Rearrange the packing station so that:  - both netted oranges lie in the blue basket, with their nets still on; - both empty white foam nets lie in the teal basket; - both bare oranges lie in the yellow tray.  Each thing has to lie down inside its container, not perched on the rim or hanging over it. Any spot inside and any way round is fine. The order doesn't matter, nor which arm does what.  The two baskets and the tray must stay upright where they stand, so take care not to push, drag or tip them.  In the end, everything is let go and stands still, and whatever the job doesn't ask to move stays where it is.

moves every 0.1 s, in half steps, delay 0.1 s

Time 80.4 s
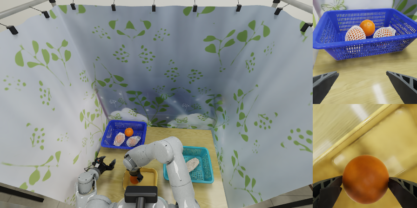C547 R460779324495599489576496435072e515656321 L411766355523558579596499473079e419753232

R498512502e515522515
R498508502e519522517
R496502498496502502514
R498500498498500502508
R500500498498500502506
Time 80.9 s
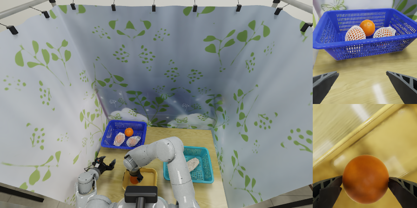C547 R460781324495599489576496435077e517659324 L411766355523558579596499473079e419753232

R500498500
hold
hold
hold
R500486502502498502500
R500470504506496504500
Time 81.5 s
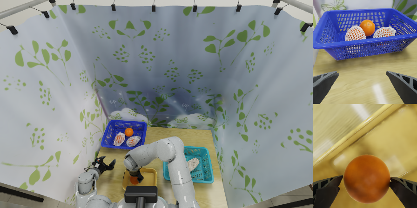C547 R460781324494599488576497435078e518658323 L411766355523558579596499473079e419753232

R497444522514490507500
R496424538521484511500
R493420564527482515500
R492426582529480515500
R492450582525484513500
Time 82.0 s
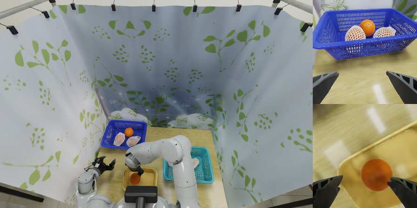C547 R459766333486599502583513446078e524648319 L411766355523558579596499473079e419753232

R492472579520488509500
R496482572518488507500
R494484572520488507500
R494486574522488507500
R494488570520488507500
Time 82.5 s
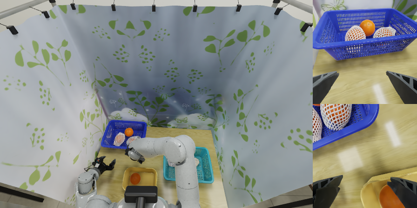C547 R456759352477595519588529462078e527645317 L411766355523558579596499473079e419753232

R494490570520488507500
R494490572520488507500e488502499
R495492568518488505500e484502499
R496490570522488503500
R494488572522488503500
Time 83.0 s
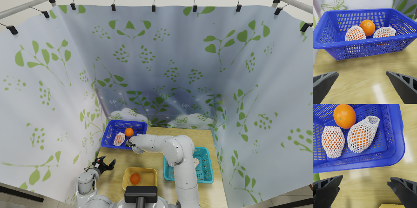C547 R454756371468589533589540479078e525646318 L411766355523558579596499473079e419753232

R493492566520490503500
R491496567520490503500
R491498569522488503500
R491500567520490503500
R489514563520490503500
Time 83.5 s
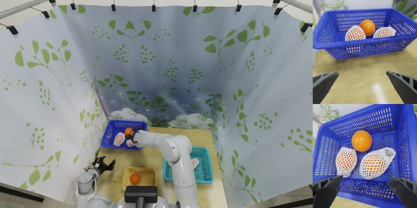C547 R452753389461580546589546497078e523650320 L411766355523558579596499473079e419753232

R485526555520490501500
R486530543518492501500
R488522531512494501500
R491524520506498500500
R489522515506498500500e476520503
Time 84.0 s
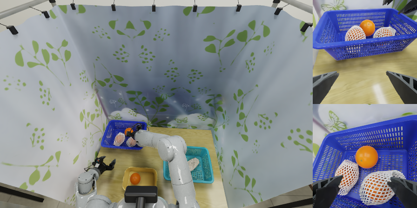C547 R449758401456571554588546510078e519659324 L411766355523558579596499473079e419753232

R489522511e476518501
R495518510504498500500
R494514508
R494512504
R492510506504498500500
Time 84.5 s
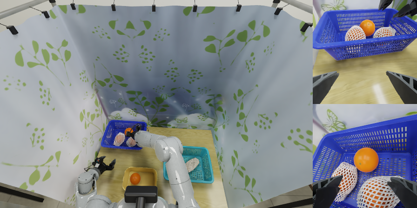C547 R447762404455569556588546513078e516663325 L411766355523558579596499473079e419753232

R494512506
R494512504
R494506502
R496502500
hold
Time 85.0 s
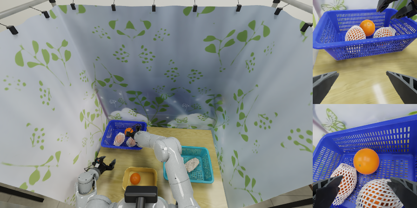C547 R447764405455569557588546514078e514667326 L411766355523558579596499473079e419753232

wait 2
R487522517504490494500
R476540537507482486500
R474548541507484486500
R474544537505488490500
R485528521502494496500
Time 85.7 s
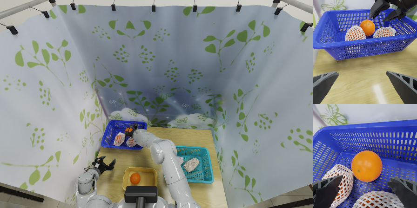C547 R442771412455570555589538526078e509676327 L411766355523558579596499473079e419753232

R487524517e474540493
R485524521502498498500e474548491
R483526517
R489524513
R493518510
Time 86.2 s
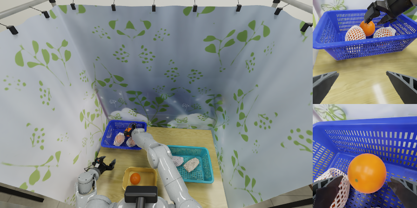C547 R438777417454570555589536528078e504690326 L411766355523558579596499473079e419753232

R492514508
R492512508
R494512506
R494512506
R494512506
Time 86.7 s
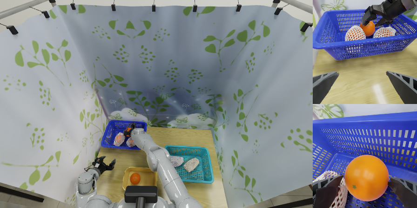C547 R437780419454570555589536528078e504698325 L411766355523558579596499473079e419753232

R494510504
R496506502500500500460
R498504500500500500460
R498502498500500500460
R498502498498500500460
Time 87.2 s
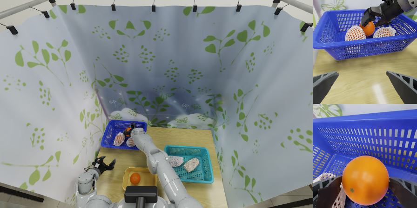C547 R436781421455570555589535528075e503704324 L411766355523558579596499473079e419753232

R498502498498500500460
Re492492498
Re492490498
Re496490500
Re498490502
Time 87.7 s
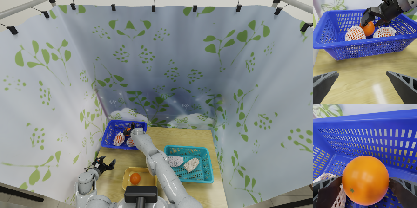C547 R436781421455570555589535528075e502705323 L411766355523558579596499473079e419753232

Re498490502
Re498490502
Re498490502
Re500490502
Re500490502
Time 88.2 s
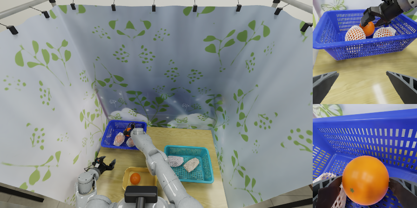C547 R436781420455570555589536528075e502704323 L411766355523558579596499473079e419753232

R502490498e498470506
R502482496e496452508
R503448488498500498490
R503414484496500496490
R509382476492500492490
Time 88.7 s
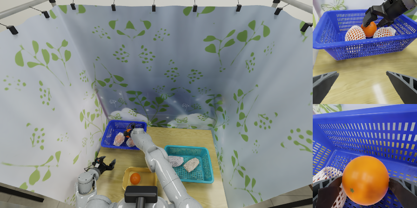C547 R437776416456574551590535526075e502689323 L411766355523558579596499473079e419753232

R518376461486502491490
R527386443483502489490
R533396434485502489490e533376472
R533420440488502491490e543404480
R521438445488502497490
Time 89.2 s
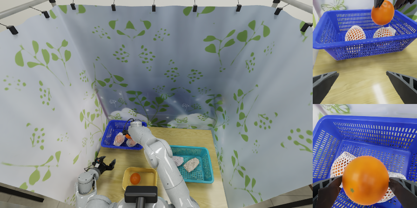C547 R444756401465585539594529519075e504662319 L411766355523558579596499473079e419753232

R523454447490502495490
R518464469494500494490
R520472469494500494490e540472500
R526482455490502493490e548472502
R525484441486504495490
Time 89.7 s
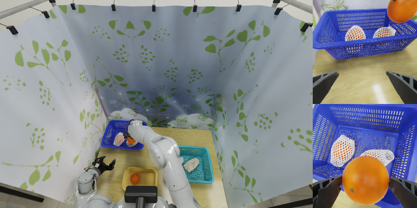C547 R452750386473592527596524515075e511650316 L411766355523558579596499473079e419753232

R514484461492502496490
R520486465492502494490
R528488453488502493490e534480496
R531490444488502493490e538478496
R516488463492502496490
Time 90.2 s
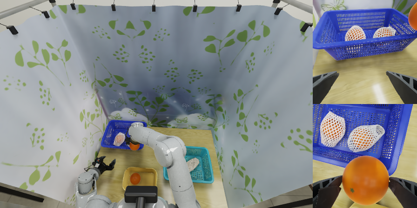C547 R459750373480597516598519511074e516645314 L411766355523558579596499473079e419753232

R518490461492502494490
R526490451488502493490
R531492442486502491490e522482491
R518490465494502494490e522488495
R516492463492502496490
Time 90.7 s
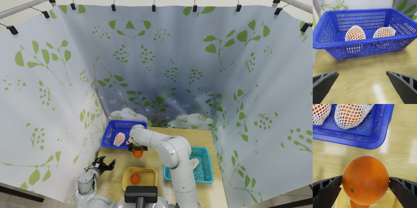C547 R466751359488599505599512507074e521642313 L411766355523558579596499473079e419753232

R526492451488502493490
R531494442488502491490
R518492463494502494490
R520498465492500492490
R526506453488502491490
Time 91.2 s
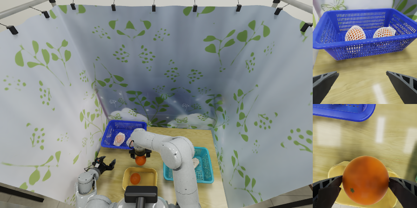C547 R472751346495600493600506505074e523639311 L411766355523558579596499473079e419753232

R529512442488502491490
R520506465494502494490
R519516471494502494490
R522530465494502494490
R528542453492502492490
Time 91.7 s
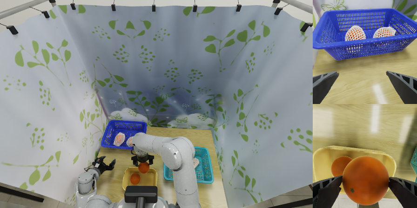C547 R478756334501599483600499503074e523639310 L411766355523558579596499473079e419753232

R516530469494500494490
R511538479e505520520
R509552484e505526526
R509554474498500500490
R509544482
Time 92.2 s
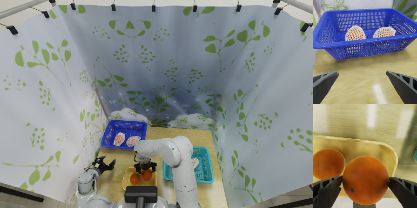C547 R483767326504598479600496503074e523643314 L411766355523558579596499473079e419753232

R504538492
R500532500
R498526504e505524520
R498520506e511520517
R496514504
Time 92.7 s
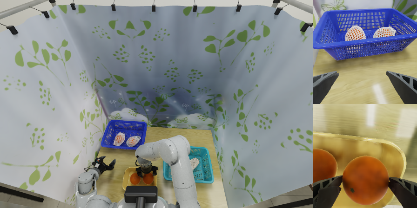C547 R484776323505597478600495503074e521649319 L411766355523558579596499473079e419753232

R496512506
R496512506
R498512506
R496510506e509514512
R496508508e513514511
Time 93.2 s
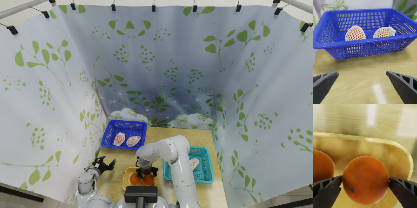C547 R484780323505597478600495503074e522652321 L411766355523558579596499473079e419753232

R494502506500502502514
R496498508502502500506
R496496508502502500505
R496498508
R496498508
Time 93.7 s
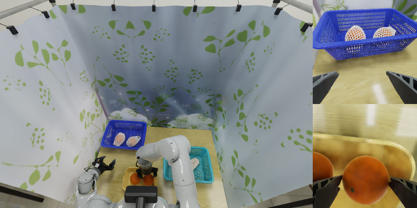C547 R484781323505597478600495503078e523653322 L411766355523558579596499473079e419753232

R496498506
R498498504
R498498504
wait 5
R500484502
R500470504
R498446506
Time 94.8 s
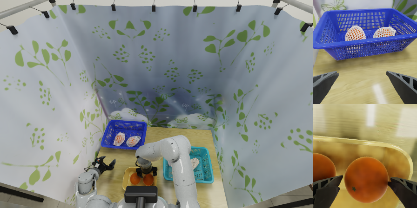C547 R484779324505598479600495502078e524652321 L411766355523558579596499473079e419753232

R496428506
R495414512
R495408512
R495430510
R494454508
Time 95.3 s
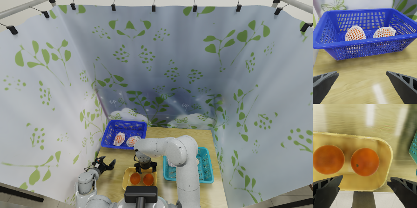C547 R483758326505597478600495502078e528642314 L411766355523558579596499473079e419753232

R498478502
R498492502
hold
hold
hold
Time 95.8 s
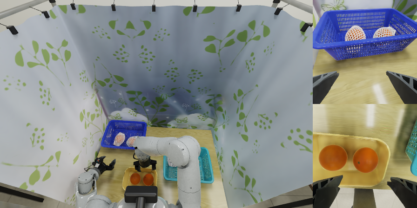C547 R483756327505598479600495502078e530639312 L411766355523558579596499473079e419753232

hold
hold
hold
hold
hold
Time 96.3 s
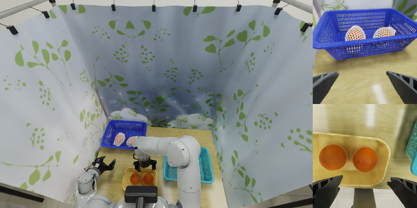C547 R483756326505598478600495502078e530639312 L411766355523558579596499473079e419753232

hold
hold
hold
hold
hold
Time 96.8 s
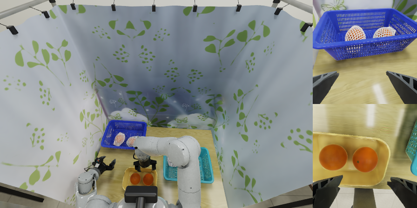C547 R483756326505598478600495502078e530639312 L411766355523558579596499473079e419753232

done
